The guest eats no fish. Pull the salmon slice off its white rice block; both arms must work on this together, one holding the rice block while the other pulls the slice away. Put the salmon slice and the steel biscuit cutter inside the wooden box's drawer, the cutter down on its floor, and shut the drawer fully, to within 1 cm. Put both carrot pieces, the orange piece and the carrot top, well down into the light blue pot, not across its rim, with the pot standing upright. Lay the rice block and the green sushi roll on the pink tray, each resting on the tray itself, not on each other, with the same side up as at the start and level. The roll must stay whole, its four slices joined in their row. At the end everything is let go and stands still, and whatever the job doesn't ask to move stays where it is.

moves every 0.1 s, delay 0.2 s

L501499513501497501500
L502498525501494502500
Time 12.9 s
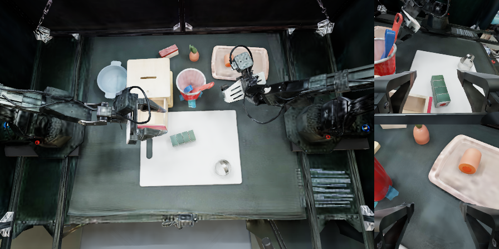C575 R541680337466575557412496453064 L486657294594535500494517598064

R503492494 L503496547504490508494
R507484488 L507491562507488513494
R508477478499500500500 L509489570508489519500
R507474472 L510490570506491524500
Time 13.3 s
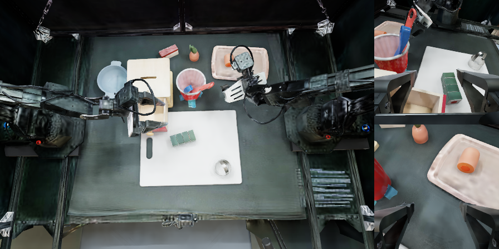C575 R542679336467575557412497453064 L485658304590543507486513598061

R502481456496500498493 L511494568504494528500
R496486442493500497493 L511496565502497530500
R489490431491499496486 L513498563499501529500
R486492427490499495488 L515499562496503528500
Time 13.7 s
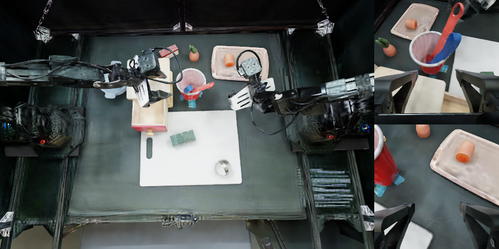C575 R545673325470578555411498454060 L487658327571569518475501597059

R485494426489499494493 L518501560493505525500
R486494425488500493500 L520501558492506522500
R487493425489500494500 L525501556493507516500
R487492426489500494500 L528503553495506511500
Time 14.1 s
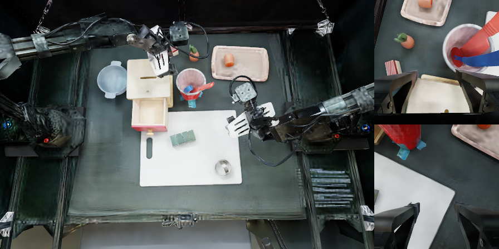C575 R542672300476586545412500453047 L492661348542590510481498598059

R488491434491500496500 L530502548499503503500
R490491443493500497500 L532501541501500497500
R492492457495501499500 L527497531503499495500
R493493468497500500500 L522493524503499494500
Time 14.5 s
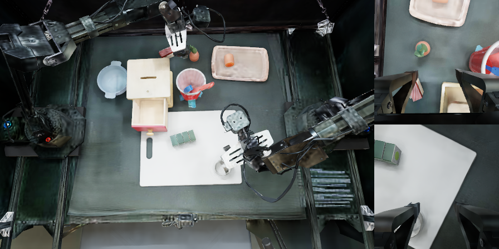C575 R540670276484592535412503452047 L501667365529596501487503599059

R494494482 L514488515503499495500
R495494491 L507485509502499496500
R496495495 L503483507502499496500
R496495495 L502483506502499497500
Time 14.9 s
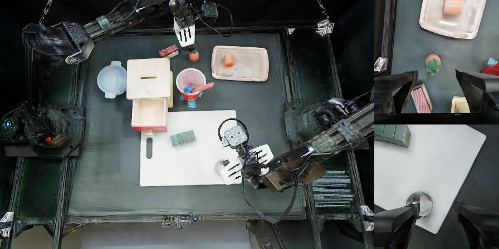C575 R539670267486593533412504452047 L507670371531595503487502599059

R496495496 L502483506502499497500
R496495496 L502483505502499497500
R497496497 L501486504501500497500
R498497498 L500488503
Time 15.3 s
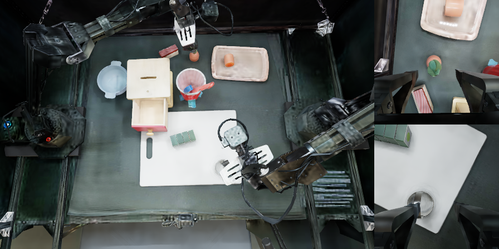C575 R539669267486593533412503452047 L507669372532595503487501599059

R499498499 L501489502
L501490501
L502494499
L501497499
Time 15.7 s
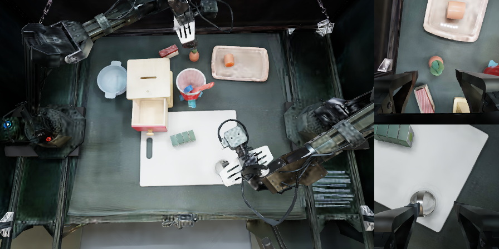C575 R538669266485593532412502452047 L507667373533594504486501599059

hold
hold
hold
hold
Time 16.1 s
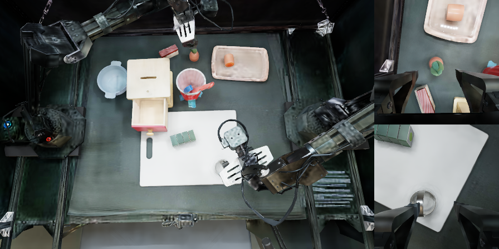C575 R538669266485593532412502452047 L508666373534594504486501599059

R494502494 L500510498500499500500
R488506488 L499520497499499501500
R486512486500500500500 L500528497
R486516487 L501533498
R490520493 L502536498
R493521497 L501539497498500503500
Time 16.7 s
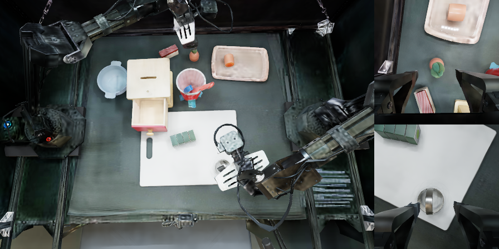C575 R535670263484594531412501453047 L508669374535593505485500599059

R497519500 L500535496498500503500
R499518503 L500532496498500503500
R501514504 L499526495498500503500
R503511505 L499521495498500503500
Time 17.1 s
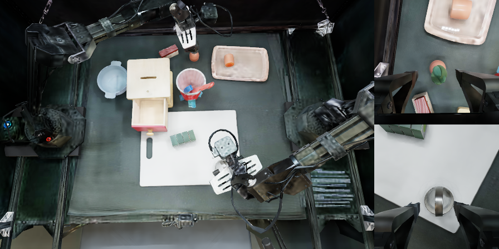C575 R532675260483594531412499452047 L509675374536593505485500599059

R504508505 L499517495498501503500
R503507505 L498517494498501503500
R503507505 L498516494
R503507505 L499515495
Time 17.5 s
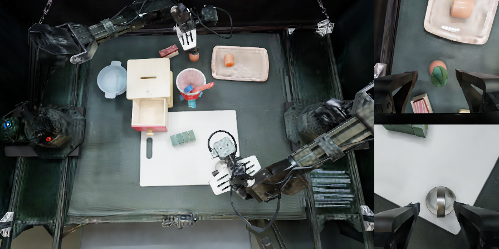C575 R531676260482594530412499452047 L509677374535593505485500599059

R503505505 L498513496
R502503503 L498508497
R501502502500501500493 L499504499500500500493
R500501501500500500493 L500502499500500500493
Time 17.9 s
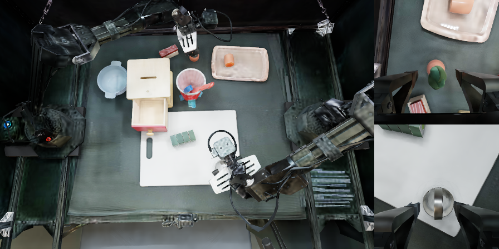C575 R532678261484594531412501452047 L509680373534594504485501599059

R500500500500500500486 L501500500500500500486
R500500500500500500486 L500500499500500500486
R500500500500500500486 L500499500500500500486
R500500500500500500486 L501498501500500500486
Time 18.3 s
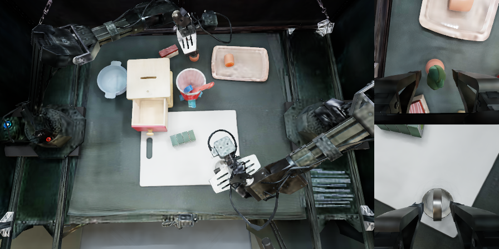C575 R532678261484594531412501452033 L509682373533594503485502599046

R500500500500500500486 L501498501500500500486
R500500500500500500488 L501499501500500500486
R500500500500500500491 L501498501501499499486
R500500500500500500493 L501499501501499499493
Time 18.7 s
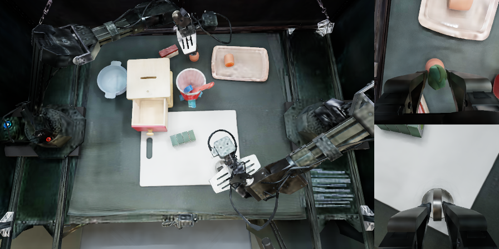C575 R532678261484594531412501452012 L509682373533594503485502599029

R500500500500500500495 L501498501501500499493
R500500500500500500495 L499499500500500500493
hold
hold
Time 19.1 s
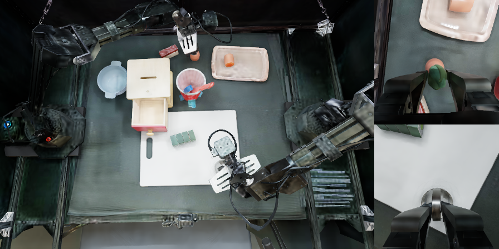C575 R532678261484594531412501452010 L509682373533594504485501599028

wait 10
R500489500 L500489501
R500479500 L501478500
R495466502 L497468501
R489456503498499502492 L493462501
R475454516498498503492 L475465502
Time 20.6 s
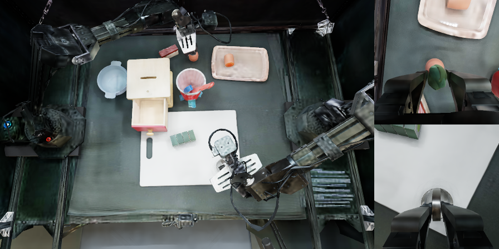C575 R533676262486593533412503453010 L508679372532595502486502599028

R463454527498496503492 L457472503
R452459538498495503492 L440478508
R447462542498495503492 L432479510
R445469545499494503492 L429480508500497500490
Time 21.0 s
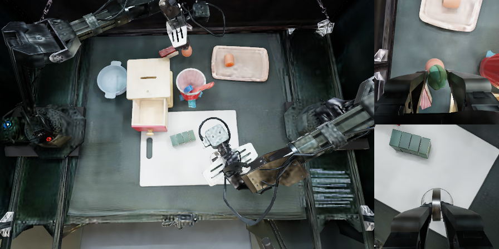C575 R525663269484593532415503448010 L499668370533594503487502599028

R444473545499493502492 L431481505
R443475545499493502492 L431485500
R442475546499494502492 L430486497
R442475546499494503492 L431491489
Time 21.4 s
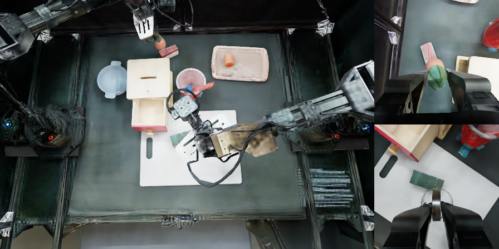C575 R506654285481594530420503440010 L474659372533594504485501599028

R442473546499494504492 L431495483499498500490
R448475542499495504492 L437504471
R453477537499495503492 L443512463498498501490
R463485528499497503492 L458526454498498501490
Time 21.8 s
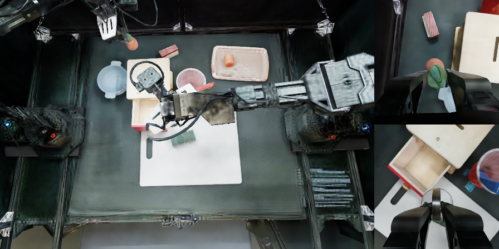C575 R487649301479594528425503434010 L450653366534594506484500599028

R472492521499498503492 L470537449497499501490
R482507511499498504492 L485543456497499502490
R489519504500498504492 L496546463497500502490
R493528500500499504492 L503543479497500502490
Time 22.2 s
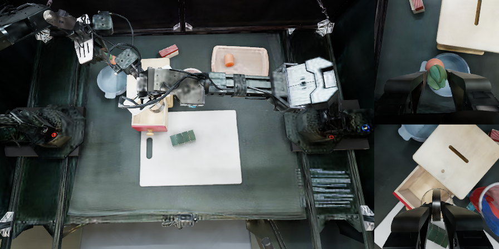C575 R475648311479594527427503431010 L435659350535594507482499598028

R496531499 L504541491498499502490
R497528498 L504537498497499502490
R498524499 L504534499497499502490
R497520498 L503530499497500502490
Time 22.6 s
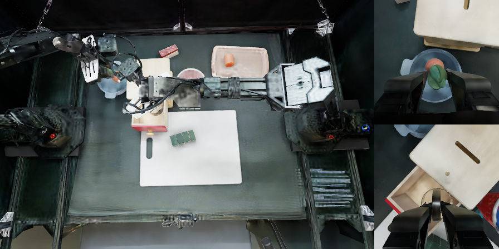C575 R473661311478594526428503431010 L436670343535593507482499598028

R497519498 L502526499497500503490
R497516498 L500520498497500503490
R497513498 L499515498497501503490
R497509498 L499512497497501502490
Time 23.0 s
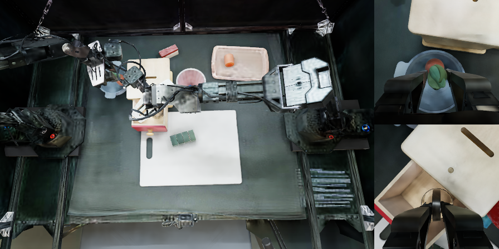C575 R474671312478594526428502431010 L437677343535593507481499598028

R496507498 L499512498497501502490
R496501498 L499511498497500503490
R497498498 L498512498497500503490
R498498498 L499508499
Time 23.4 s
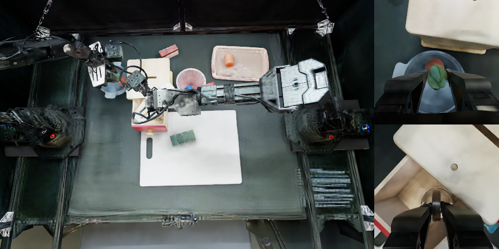C575 R473676312477594527428502430010 L438678343535593507482500598028

R498497497 L500505499
R498497497499500501516 L500502500500500500516
R498497497499500501516 L500501500500500500516
R498496498499500501512 L500501500500500500512
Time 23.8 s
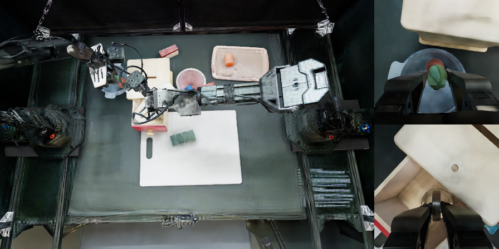C575 R473676312477593527428502430011 L437680343533594505482502598029

R498494499
R498495500
R498495500
R498495499
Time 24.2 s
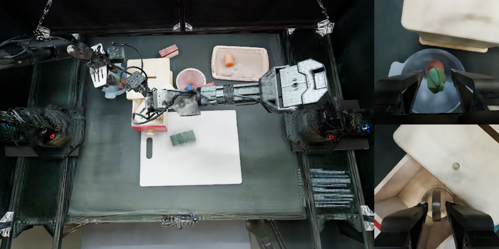C575 R473677311477594526428502431024 L437680343534594505482501598043

R498495500
R498496500
R498496500
R498496500
R499497500
R499497500
R499497500
R499498500
R500499500
hold
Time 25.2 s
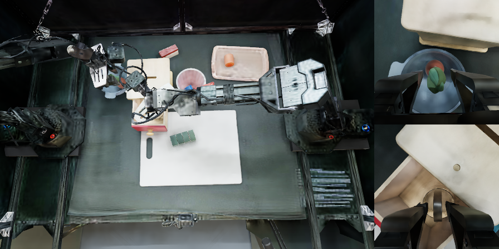C575 R473676311477594526428501431024 L437680343534594505482501598043

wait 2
R500488500 L500489499
R501477500 L500478500
R500466500 L501467502
R500463499 L503462504
R508468489500492498539 L504460504
R515473478500484496539 L505459504
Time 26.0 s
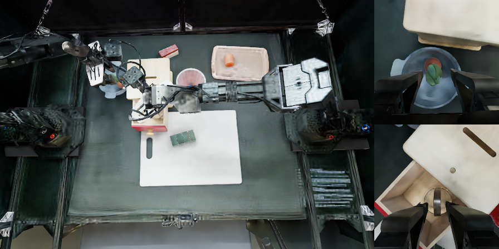C575 R473668311477594526428501431024 L436674342533594503482503598043

R520483469499469493524 L518465507
R525495465498458489505 L532472510
R527505466497452489500 L551482514501502496521
R527510468496452490500 L564489519501502493521
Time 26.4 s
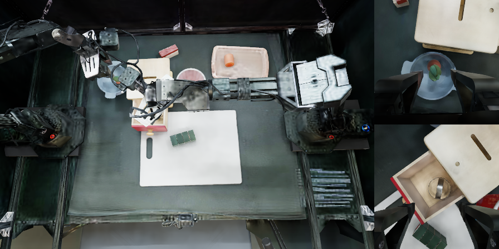C575 R477658305475595520450505414062 L439662343533594504482502598043

R528519469495453493500 L572494521502502490512
R529527468495454495500 L576496522502502488500
R525539477496472497500 L577497522502503486500
R520548487497489497500 L577497522502503485500
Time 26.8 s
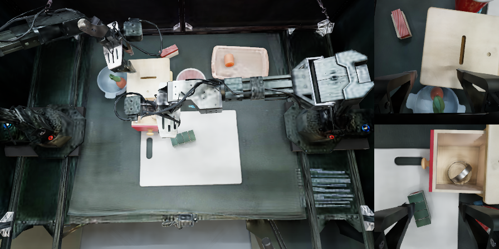C575 R486661295478598502510504401062 L460661349539592503485503599063

R512544498499498498500 L577496523502503484500
R506535503 L577497521502503484500
R504525504 L577498520503503484500
R505520502499500496500 L577499518503503484500
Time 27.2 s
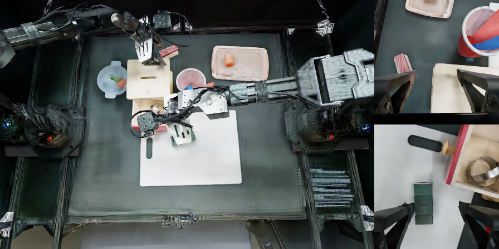C575 R491672292478598496527502404062 L485664356553585502490504599063

R506518502499500496500 L577502516503503484500
R506517500499500496500 L575505515502502485500
R506516500499501496500 L573509512503502486500
R505516500499501496500 L571512509503502487500
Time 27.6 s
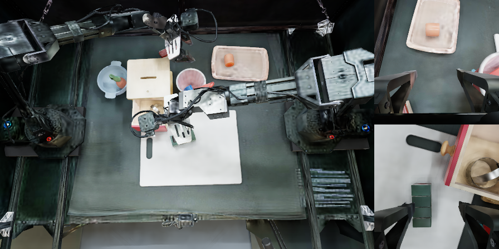C575 R491673292477597496528503404062 L510669363566575501495504600063

R504513501499501496500 L562510505502501490500
R503508500 L553508503502501492500
R502503500 L540501503502500494500
L530496503502500495500
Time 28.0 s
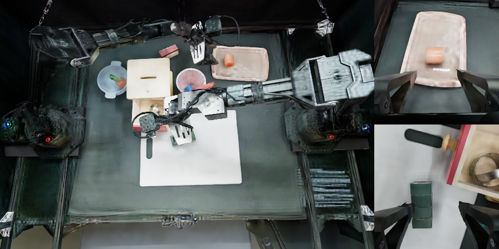C575 R492677292480598496527501404062 L532679365573568500497503600063

L519488504502500496500
L511483504502500496500
L507480504502499496500
L506480503501499496500
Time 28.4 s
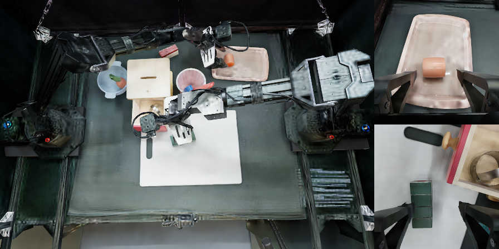C575 R492677292481598496527501404062 L540685366574567500498502600063

L506480502501499497500
L505480502501500497500
L504482502502500497500
L503485501
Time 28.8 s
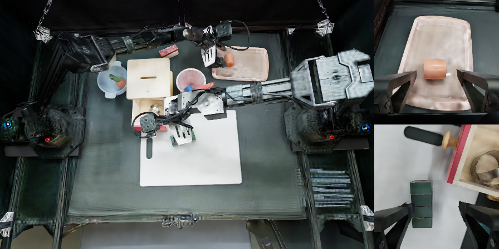C575 R492677292481598496527501404062 L540684366575567500497502600063

L503486501
L502489500
L501493500
L501495500
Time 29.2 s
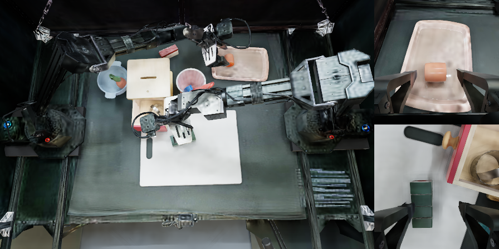C575 R492677292481598496527501404062 L541682366575566501497502600063

hold
hold
hold
hold
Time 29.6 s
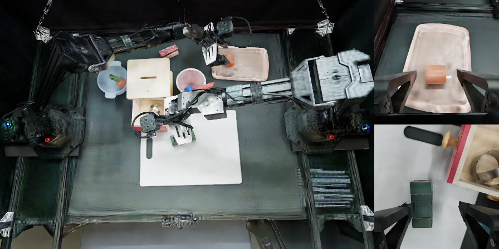C575 R492677292481598496527501404062 L541680366576565502497501600063

R506505493 L502508501
R513510486 L505517501
R515516483 L507527500
R512516481 L508539499
R506517486 L506537498
R502517492 L504533498
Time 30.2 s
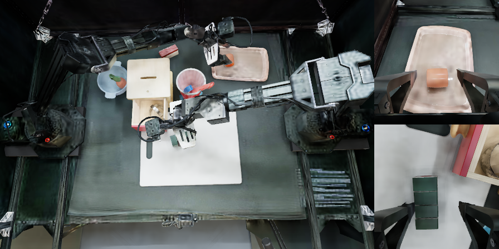C575 R496683290483598496526500403062 L543682367577563502497500600063

R501517495 L502523499
R501517496 L500519499
R502512496 L499516498
R502506496 L498515498
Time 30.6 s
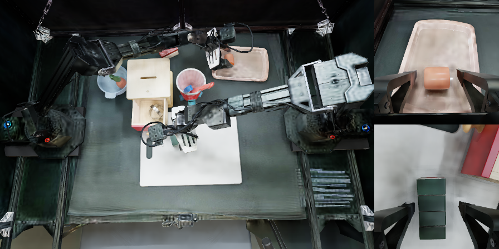C575 R496689288481598496526501404062 L545687367577563502497500600063

R503503496 L498516498
R503502496 L498513499
R503502496 L499508500
R503502496 L499503500
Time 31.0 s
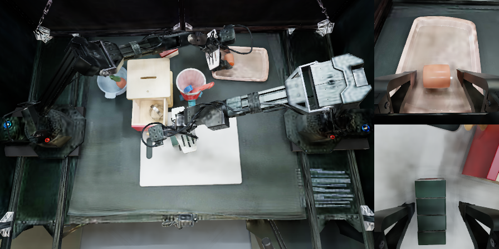C575 R496690288481598496526501404062 L545690367577564502497501600063

R502502496500500499493 L500500500500500500493
R501501498500500500493 L500500499500500500493
R501500499500500500486 L499501500500500500486
R500500501500500500486 L500500500500500500486
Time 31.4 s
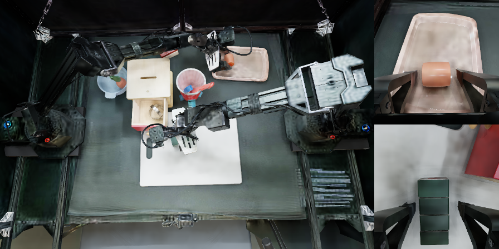C575 R496691287481598495527501404058 L545691367576565502497501600060

R499499500500500500486 L500500501500500500486
R499499500500500500486 L499500500499500500486
R500499501500500500486 L500501499499500500486
R500499501500500500486 L500500500500500500486
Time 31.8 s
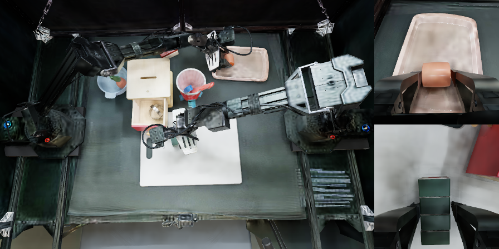C575 R497691287481598495527501404039 L545691367576565502497501600042

R499499500500500500493 L499501500500500501493
R499499500500500500493 L500500500500500500493
R499499500500500501493 L499501501500500500493
hold
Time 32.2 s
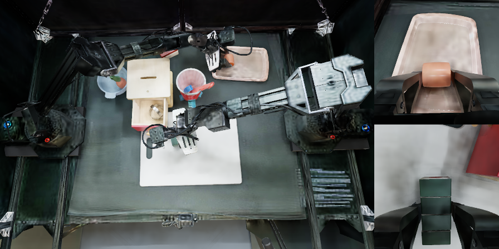C575 R497691287481598496527501404036 L545691366576565501497501600040

hold
hold
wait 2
R500489500 L499490500
R500479500 L499480500
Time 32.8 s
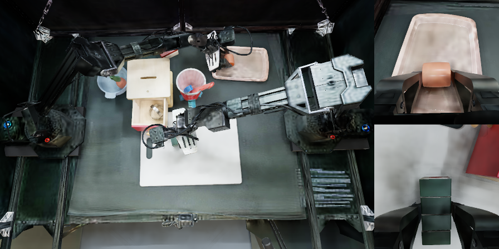C575 R497691287481598496527501404036 L545691366576564501497501600040

R504466500 L496467500
R506456500 L493453500
R520450501 L477446497501500499490
R534448501 L460449495501499501490
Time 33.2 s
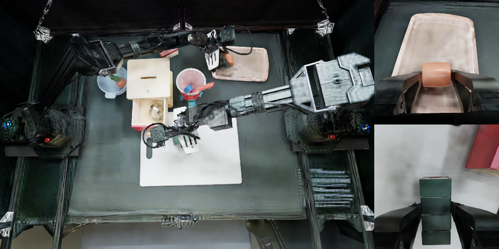C575 R499686287483598496527500404036 L544688366575566500498502600040

R549453507 L445454495501499504490
R557457512 L437458496501499506490
R561468522 L432464494501500508490
R562476531 L430469492502501509490
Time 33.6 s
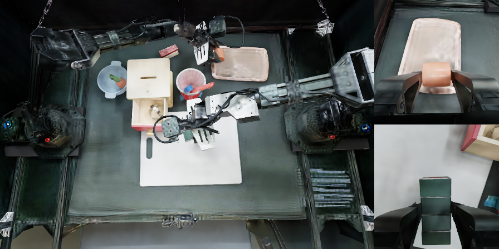C575 R511669288481598495527501404036 L530674362572569500498502600040

R559490541501497499490 L429473491501501511490
R557500547501493498490 L428476490501501512490
R549509550501484497490 L427481491501500513490
R544514551500477497490 L427484490501500514490
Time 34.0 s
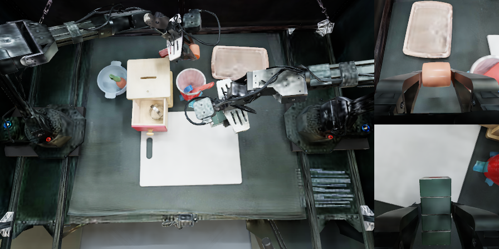C575 R531660300480598496531502405036 L506663358564577500500500600040

R537518549500473497490 L426488490500501514490
R533519547500471497490 L425492490500501515490
R529520546499470497490 L425496491500500515490
R528522546498469496490 L425500490500500515490
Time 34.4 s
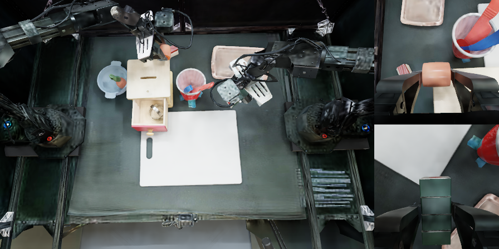C575 R545664319483598493559504420036 L482657354550586499503499600040

R528524548497468497490 L425506490499500515490
R527523550497467498490 L425511490499501514490
R526521555497468499490 L426519490499501513490
R527521559497468499490 L428525490499500513490
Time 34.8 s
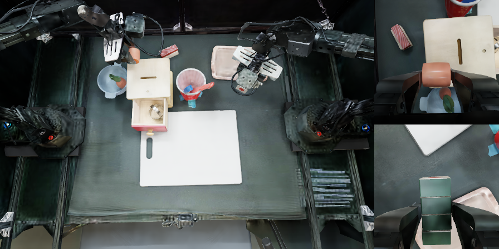C575 R554670337490599488588503452036 L456655349535593499504500600040

R527521554497475499490 L436535491499500512490
R525520548497482499490 L443544491499501511490
R518523531498491499490 L461548494498500508490
R511527518498497499490 L477548496498500506490
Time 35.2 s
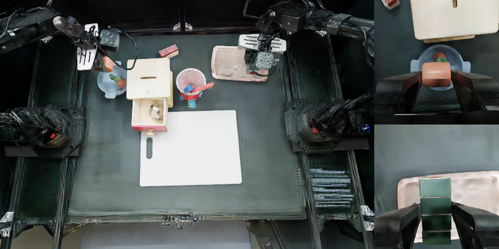C575 R563677356495598483599503488036 L433663345523597499506500600040

R504527507 L492544498498500504490
R502526502 L498540497498500503490
R502523498 L501535497
R503521496 L501531496
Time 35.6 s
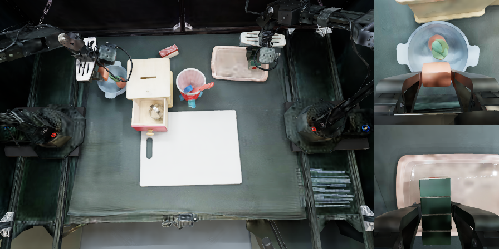C575 R566685364496598483600503493036 L426677345518598499506500600040

R503515496 L501526496
R504510495497500499490 L501523495
R504507495497500499490 L500517495
R504506495497500499490 L499511495
